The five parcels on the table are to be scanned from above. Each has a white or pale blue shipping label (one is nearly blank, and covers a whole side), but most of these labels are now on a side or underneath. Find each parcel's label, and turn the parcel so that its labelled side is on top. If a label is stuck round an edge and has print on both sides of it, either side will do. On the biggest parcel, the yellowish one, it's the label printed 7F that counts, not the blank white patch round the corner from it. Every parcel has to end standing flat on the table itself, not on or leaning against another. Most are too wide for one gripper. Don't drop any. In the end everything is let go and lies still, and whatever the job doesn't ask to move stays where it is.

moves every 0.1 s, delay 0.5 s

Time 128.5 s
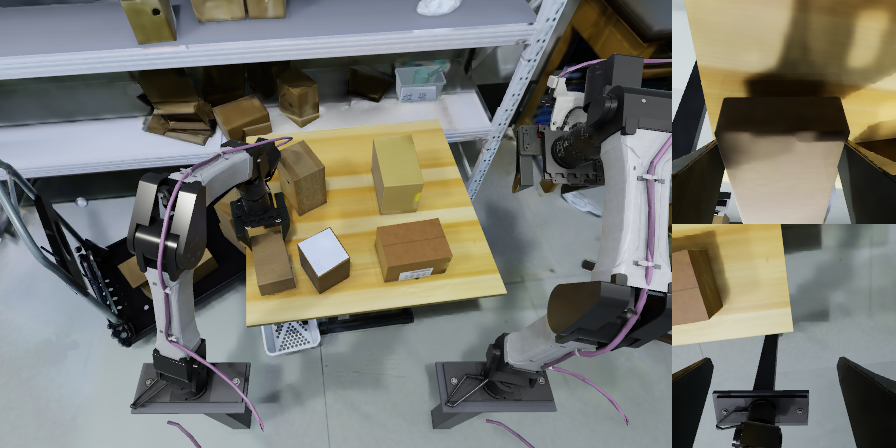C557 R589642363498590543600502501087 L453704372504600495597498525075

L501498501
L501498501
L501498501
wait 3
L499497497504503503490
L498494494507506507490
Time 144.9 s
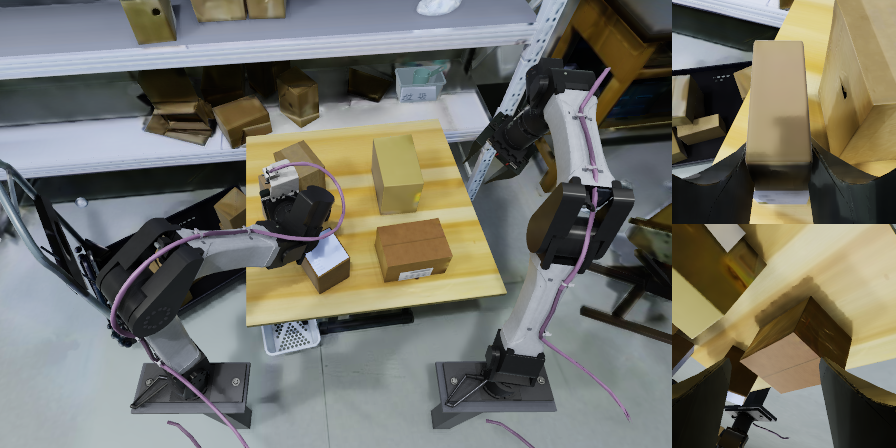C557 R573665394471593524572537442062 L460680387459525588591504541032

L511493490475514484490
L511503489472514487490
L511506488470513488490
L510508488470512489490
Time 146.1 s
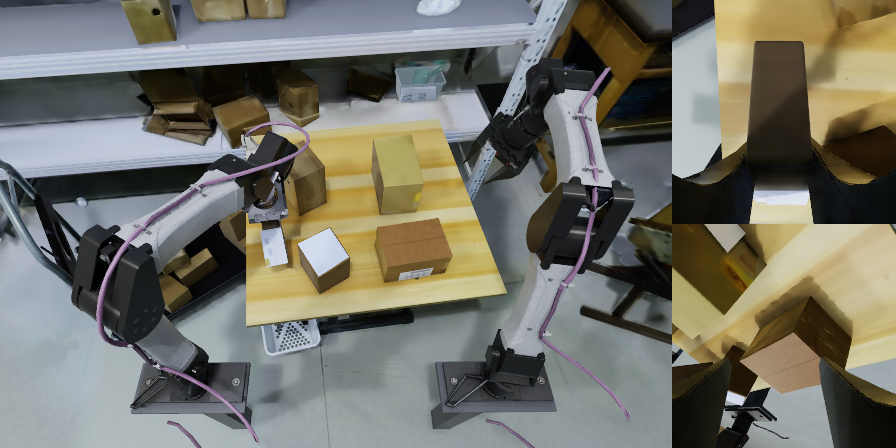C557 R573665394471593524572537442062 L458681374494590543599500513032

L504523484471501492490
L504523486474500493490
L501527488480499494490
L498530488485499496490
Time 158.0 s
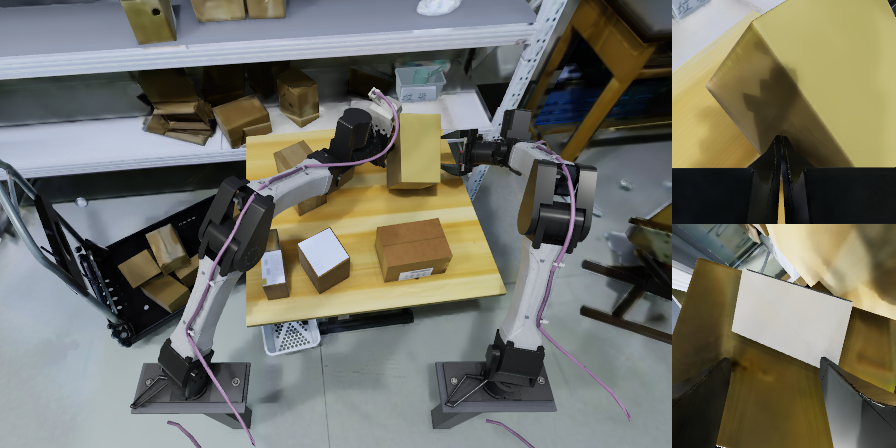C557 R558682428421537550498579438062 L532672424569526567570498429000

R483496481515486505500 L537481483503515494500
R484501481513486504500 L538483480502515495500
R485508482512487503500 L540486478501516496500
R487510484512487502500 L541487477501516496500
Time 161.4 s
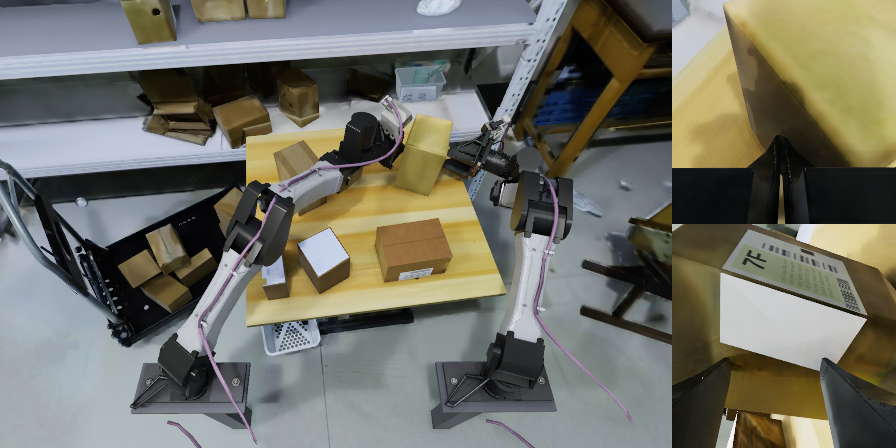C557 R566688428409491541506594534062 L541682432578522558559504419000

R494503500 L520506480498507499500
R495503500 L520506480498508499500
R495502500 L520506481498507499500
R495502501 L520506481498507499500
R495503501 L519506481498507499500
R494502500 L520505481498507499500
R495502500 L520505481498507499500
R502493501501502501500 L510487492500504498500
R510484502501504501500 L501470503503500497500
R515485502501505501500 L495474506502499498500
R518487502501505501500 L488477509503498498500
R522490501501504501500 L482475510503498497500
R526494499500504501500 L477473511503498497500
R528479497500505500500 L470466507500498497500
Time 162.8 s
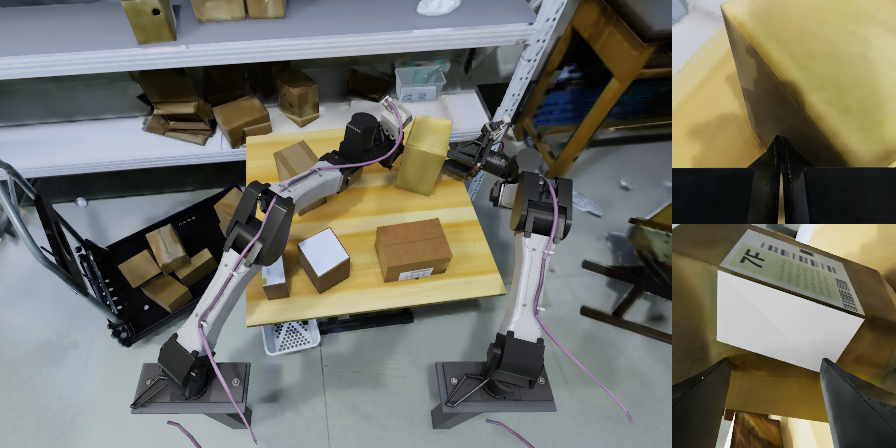C557 R566688428409491541506594534062 L541683431579523558558503419000

R527467494498506499500 L465453506498497496500
R525447492498507498500 L458437503497497495500
R522423490503507496500 L453428500497497494500
R509405492507507494500 L445428497496498493514
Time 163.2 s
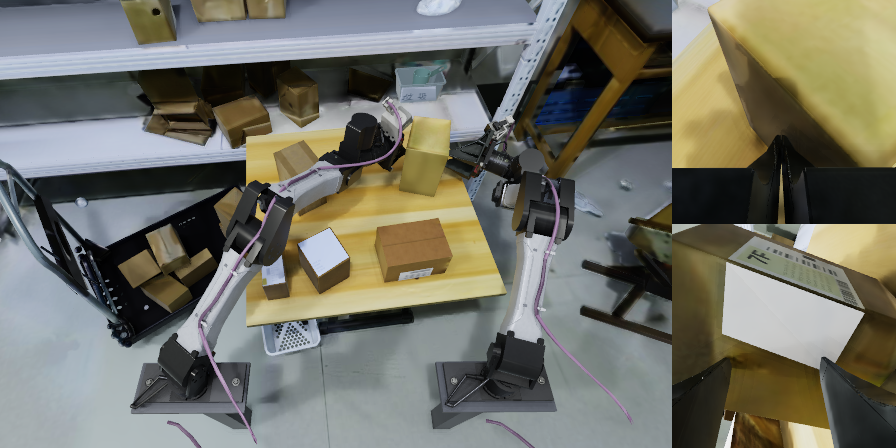C557 R569687428410490543506593536062 L541687430580526554555501417000

R497404493506507494500 L440433494494499493506
R481416497505507494500 L435439491493499494507
R470426502505507493500 L434442489493500494500
R451445506501505493500 L433444486494500493518
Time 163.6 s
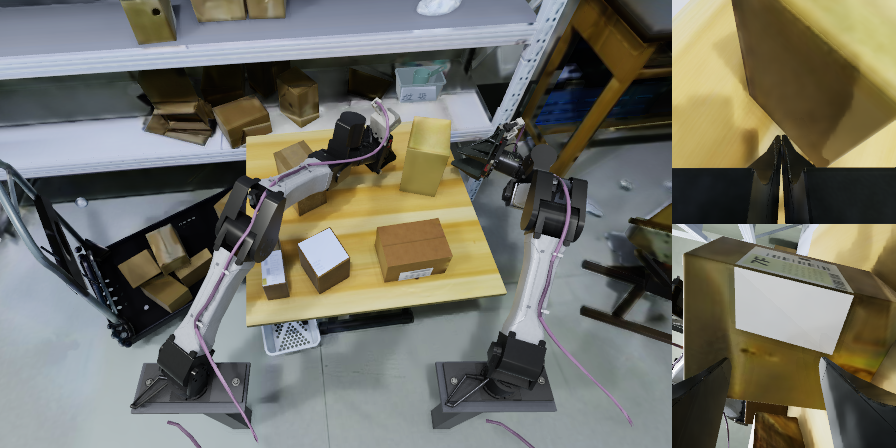C557 R575680428413493548505597523062 L532684427581531549554493416000

R440455508500505491500 L433445484494500492514
R435463508499505489500 L433449482494500492523
R434466508499506488500 L435452481495499493515
R435480510497506487500 L436457479495499493521
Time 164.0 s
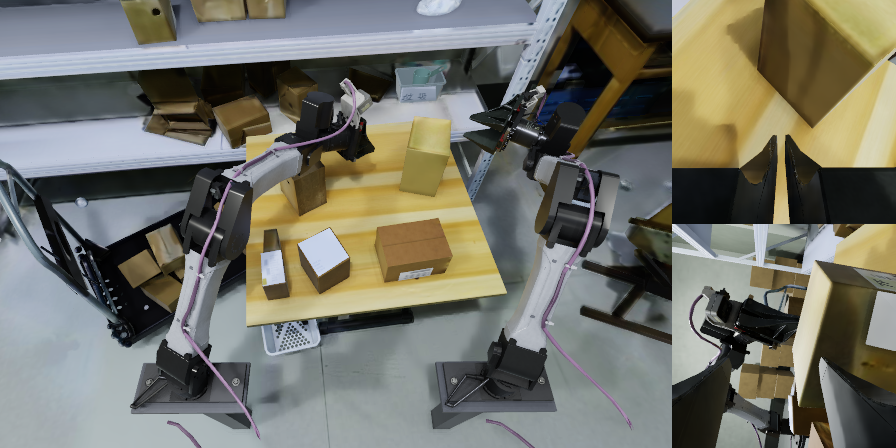C557 R571656428415499552507599514062 L514673423583534544552480417009

R436492511494506487500 L437461479496499493513
R437498510492506487500 L437466479496499493516
R437505510490506487500 L436471478497499493508
R439521508486507488500 L440480479496499493506
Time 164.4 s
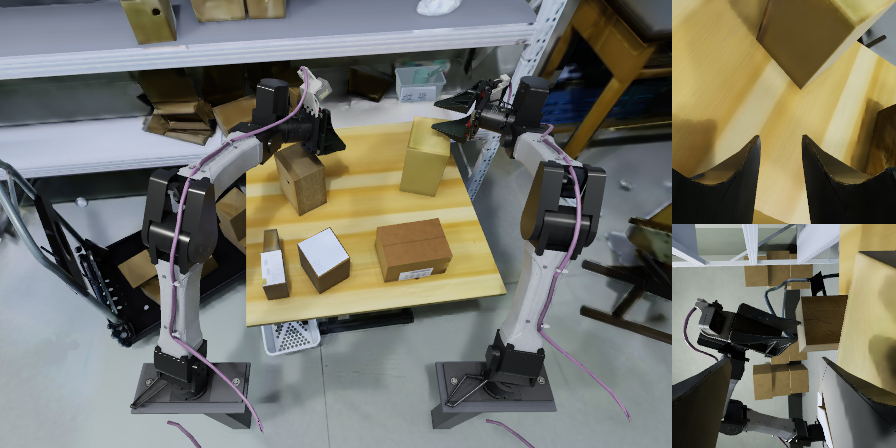C557 R547653430414514549513599496062 L494664417586534538549466420037

R440529507484507489500 L444488480495500493500
R444536504481507491500 L454506485493500493500
R448539502480507492500 L462522490491501492500
R460539500480508494500 L473530494491502493500
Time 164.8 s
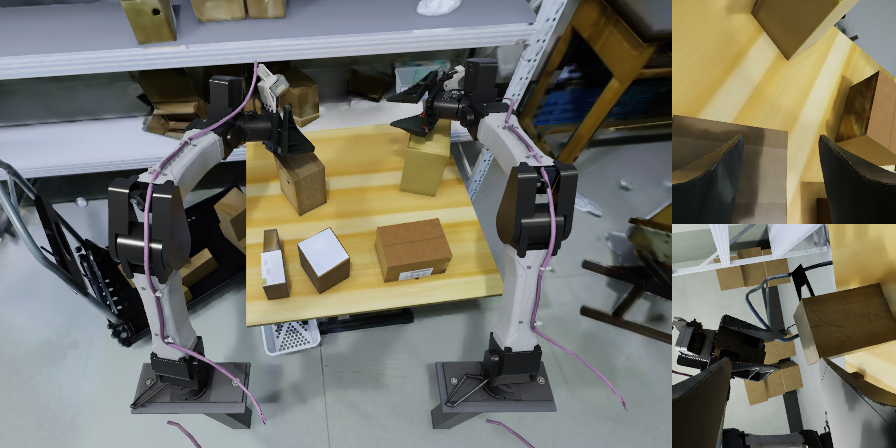C557 R521652430417531546526595483062 L475659411588532535547453425058

R470536500481509496500 L480537498490502494500
R484526500484509498500 L486534500492501496500
R493518501488508498500 L488526501495500498500
R500506503493506499500 L489512502
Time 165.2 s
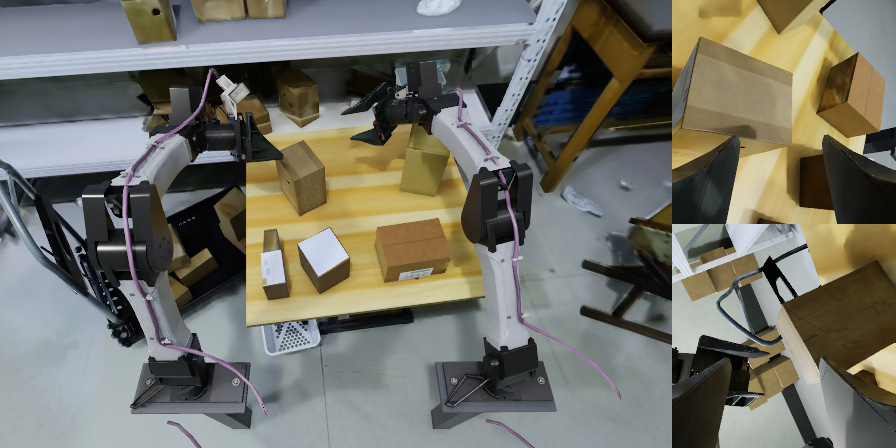C557 R498665428422550537537585463062 L460662405591528531541440431059

R502499504497504500500 L489504502
R503496504499503500500 L489500503502497501500
R503497502 L489500503502497501500
R503498502 L489500503502496502500
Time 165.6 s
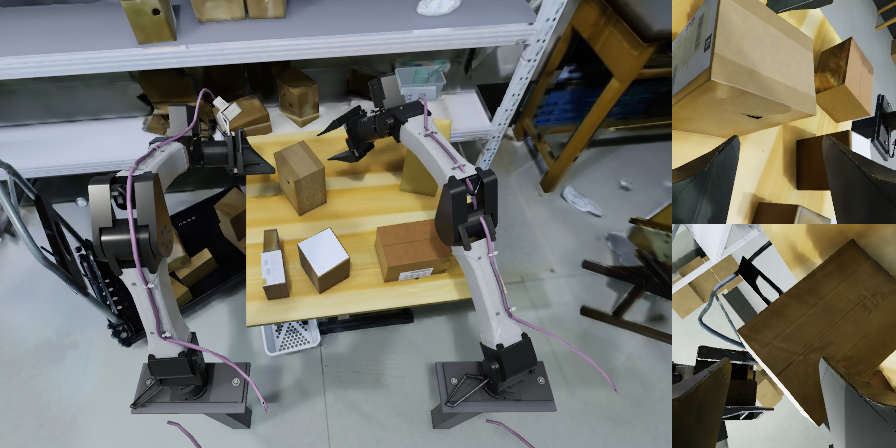C557 R488678425426561529539574445062 L458675405594525524534429438059

R503499502 L489500504502496502500
R503498502 L489499504502496502500
R503499502 L489498505502496502500
R503499502 L489497505502496502500
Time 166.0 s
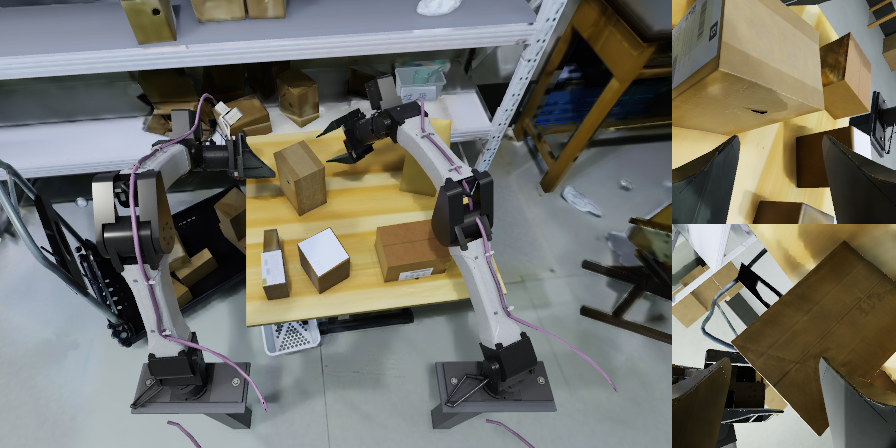C557 R488678426427561530538573443062 L458676404594524523533428439059

R503499501 L489497505502496502500
R503499501 L489497505502496502500
R503499501 L489497505502496502500
R503499502 L489497505502496502500
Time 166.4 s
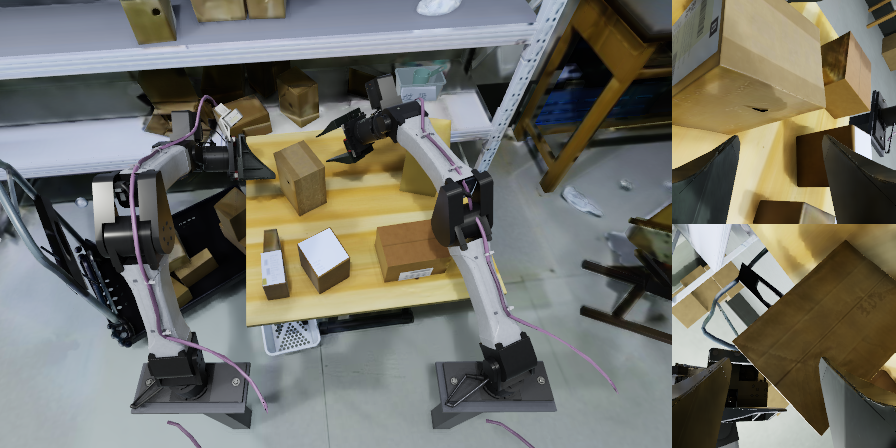C557 R488678426427561530538573443062 L458676404594524523533428439059

R503499501 L491498504502497502500
R503499502 L495498503501498502500
R504499501 L498497501
R503499501 L498497501
R503499501 L498497501
R503499501 L499497501
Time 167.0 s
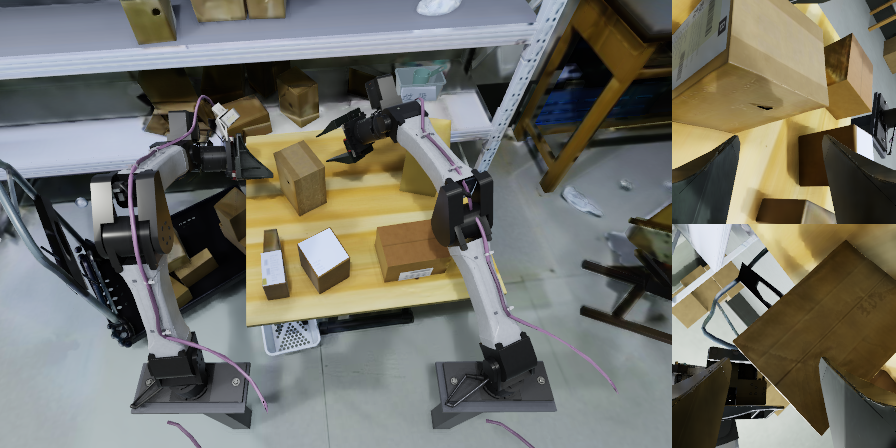C557 R488678426427561530538573443062 L456676405594524525534428439059

R503499501 L499497501
R503499501 L498497501
R503499501 L498497501
R503499501 L499497501
R503499501 L499497501
R503499501 L499497501
R504504499499502500500 L502505502
R506509496498503500500 L505513503500498502500
R503520493497503500500 L510525505
R499515492500503501500 L515536505495498501500
R492497492504503502500 L521533508495499501500
R488487489504502502500 L526529509494500501500
R488477490504501502500 L524514512497500501500
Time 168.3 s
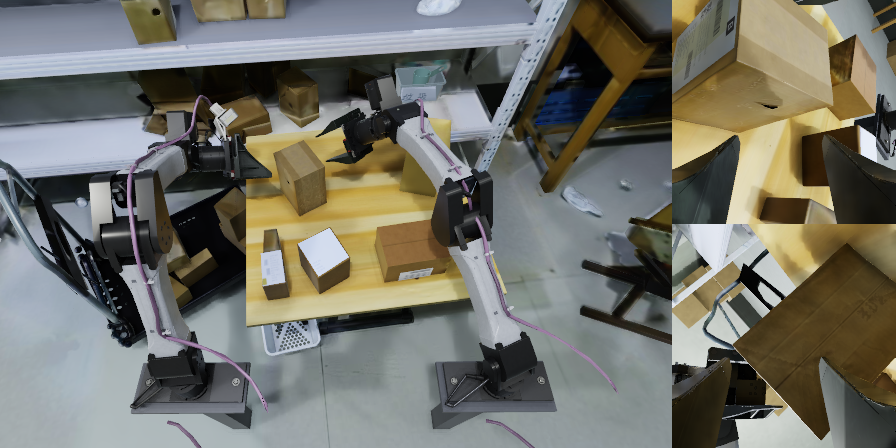C557 R488683426427562529538572442062 L455677406593524526535431437059

R491473492504501502500 L520503514500501500500
R487469486503497504500 L517497512502501500500
R480467478502493506500 L517493510504502501500
R471465468500489508500 L518492508505502501500
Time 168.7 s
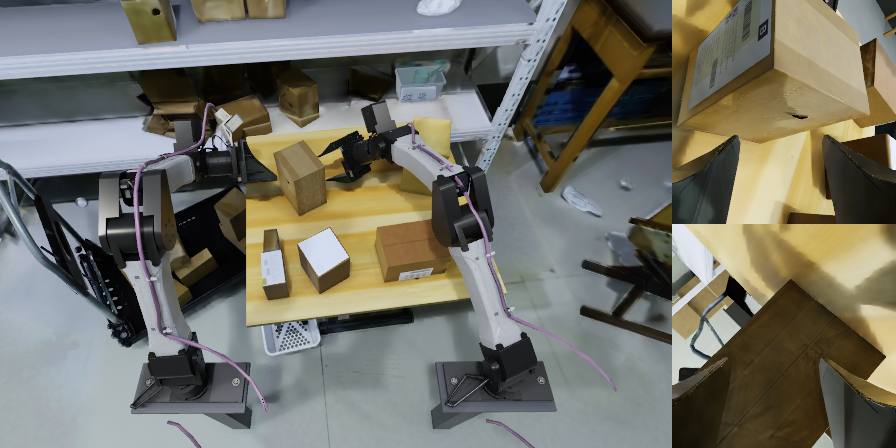C557 R486696424429564529538570439062 L458684409593524528537432436059

R462463457499485510500 L521491507506503501500
R462463456499484510500 L521492507506503501500
R461463455500483511500 L521492506506504502500
R460452457502483511500 L521481505507504502500
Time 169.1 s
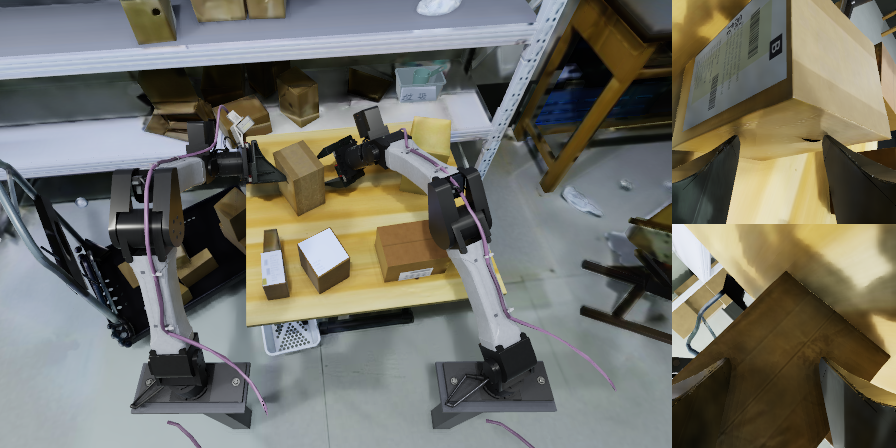C557 R483696422429564529538570439062 L462687411593524528536431438059

R459441459503483512500 L521469504509504502500
R460433459504482512500 L521462503509504501500
R460426459505482512500 L521456503510504501500
R459425460505482512500 L521453503511504501500
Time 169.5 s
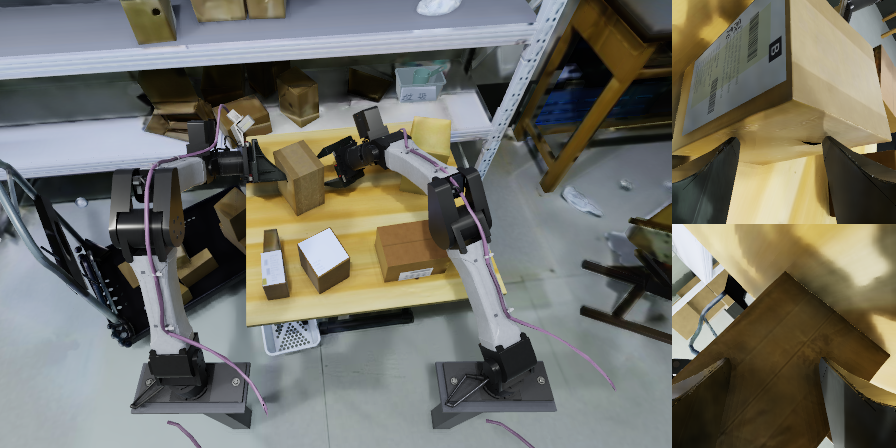C557 R483696422429564529537569438062 L463686411593524528536431438059

R460427459505482512500 L521455502511504501500
R460434459505482512500 L521462502510504501500
R460442459505482512500 L521470502509504501500
R460446458504482512500 L521474501509504501500
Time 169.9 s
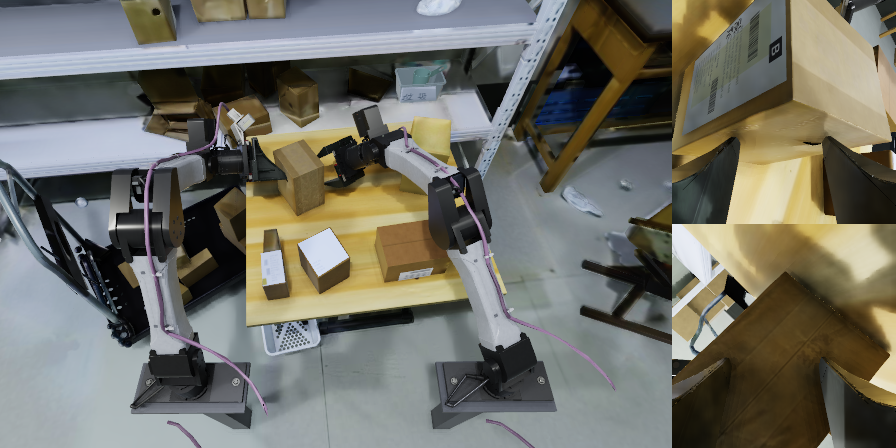C557 R483695421429565528537568436062 L463685411593525528537430439059

R460447458504482512500 L521475501509504501500
R460447458504482512500 L521475501509504501500
R460448458504482512500 L521475501509505501500
R460448458504482512500 L521476501509505501500
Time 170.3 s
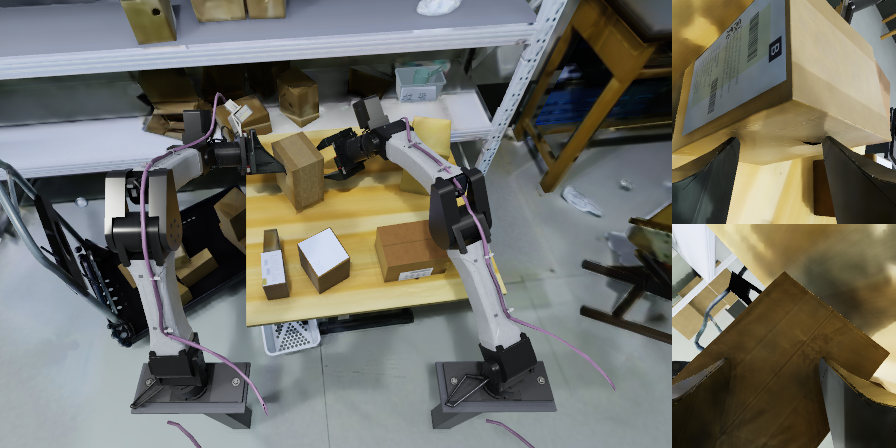C557 R483689422429565528537568437062 L462679411593525528537431438059

R460448458504482512500 L521476501509505501500
R460448458504482512500 L521476501509504501500
R460448458504482512500 L521476501509504501500
R459450455507481516500 L517480502513506503500
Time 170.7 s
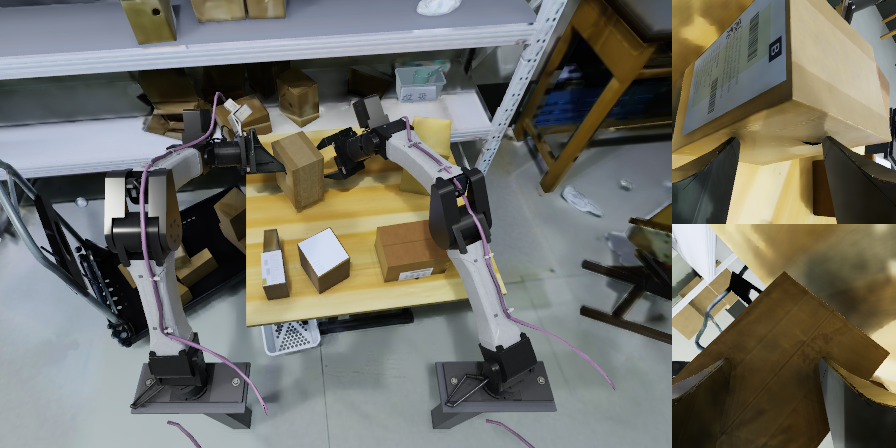C557 R483689422429565528537568437062 L462679411593525528537431438059

R459451452509479519500 L512483502516507505500
R460451449509478521500 L511481501520509506500
R462448448507477521500 L510479501522510506500
R463447449508477522500 L509475502525511507500
R465446449509477523500 L509472503527511508500
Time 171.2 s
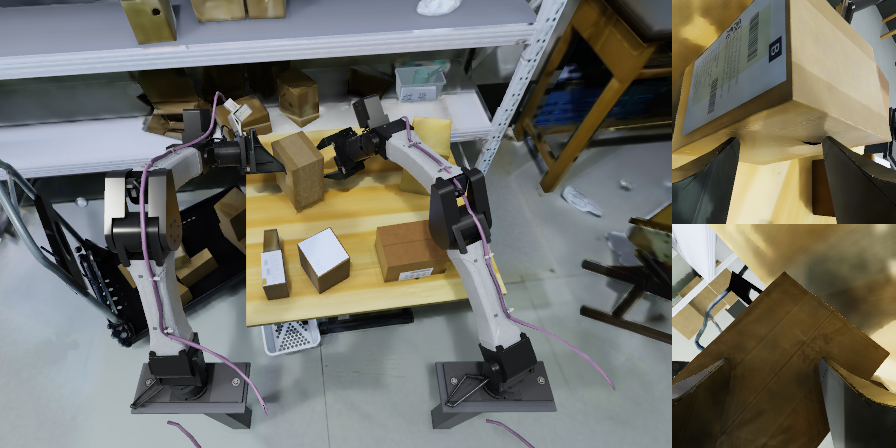C557 R482689422428563530536570438062 L462679411592525529538431438059

R467447450510476523500 L510471503529512508500
R469448449510476522500 L510470502529512508500
R470459450510475520500 L511470502530513508500
R471472451509475518500 L511470501531514507500
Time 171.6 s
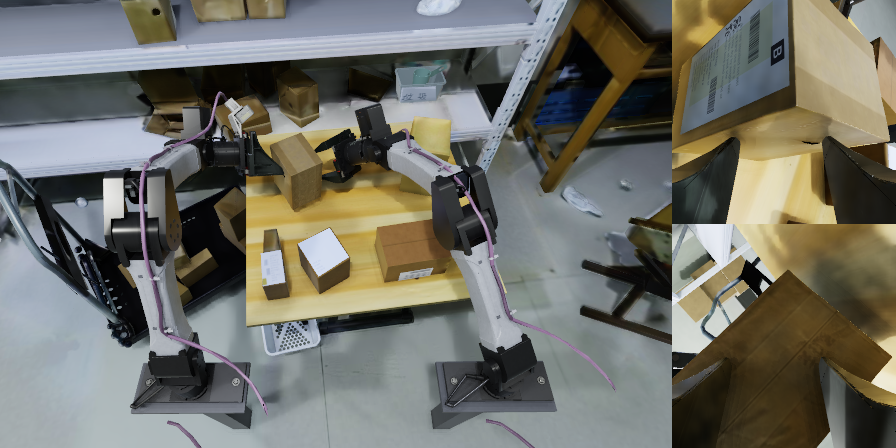C557 R480689422421552533531579447062 L461679410592529526539439431059

R472473451511475517500 L512470502533514507500
R471478451512474517500 L511472501533515507500
R470480452515473516500 L511480497532515507500
R469484453517473514500 L511488494531516507500
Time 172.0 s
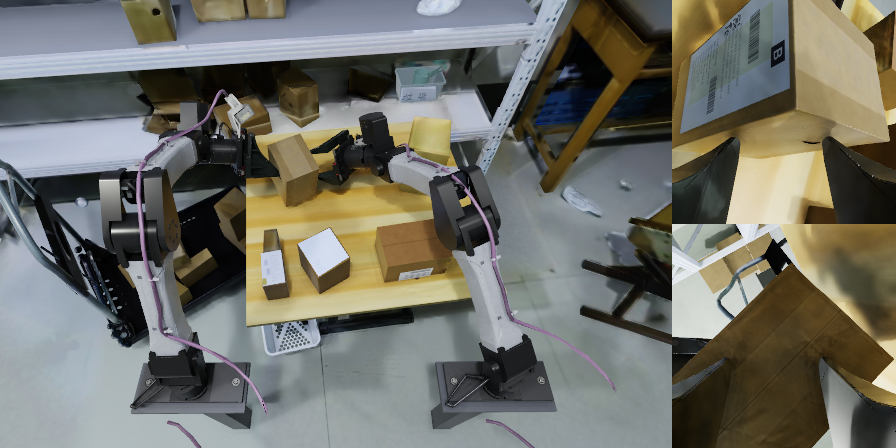C557 R478687421414537535522588458062 L459678409591533524538451422059

R469489453521472511500 L512490491533517507500
R468491453526471509500 L511491489535518507500
R467493455531472507500 L511490490537519506500
R468494456534474505500 L513488491539519504500
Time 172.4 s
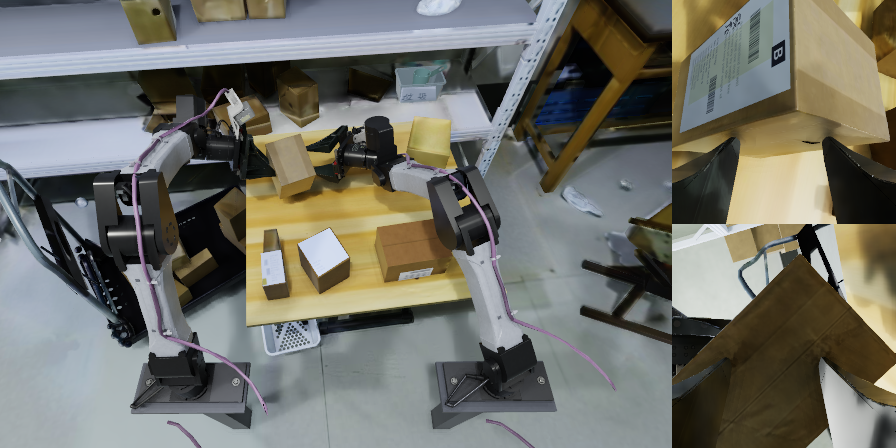C557 R476680421407514533508598482062 L458674408591536523533475409059

R468497457536475502500 L514488490539520501500
R468500459537477500500 L516487489539520499500
R467503460537479498500 L517488489538520497500
R467505462537480496500 L518487488537520496500
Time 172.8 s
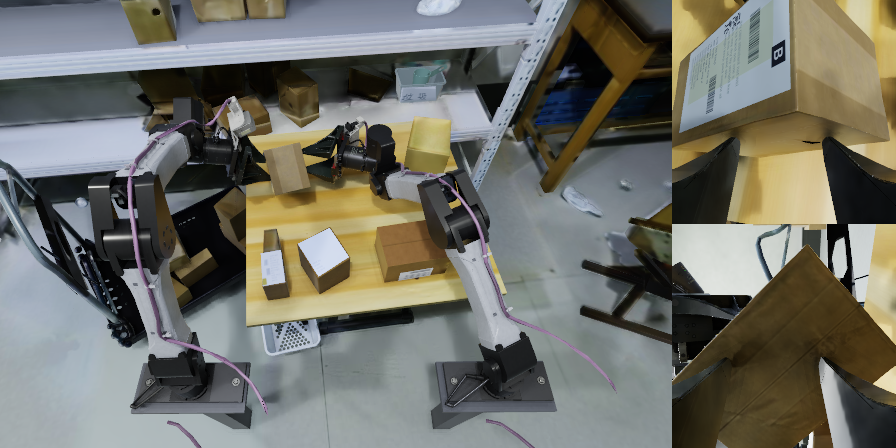C557 R474680418403496523498600508062 L455675407589540523523504403059

R469495464537482495500 L520487488534519495500
R470485466537484496500 L522485487532518494500
R473486469534486496500 L525491487527517492500
R474486471532487496500 L526496487523516491500
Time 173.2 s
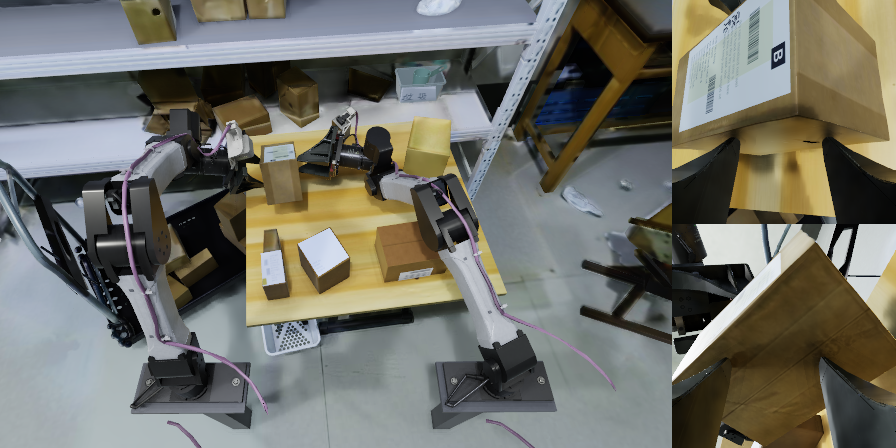C557 R472680416401490510495593535062 L453678405588540525512532406059

R475494473526488497500 L527497487519515490500
R475501475521488497500 L528498488516515489500
R476507476514490499500 L528501487510514489500
R476513477510491500500 L528505487506513489500
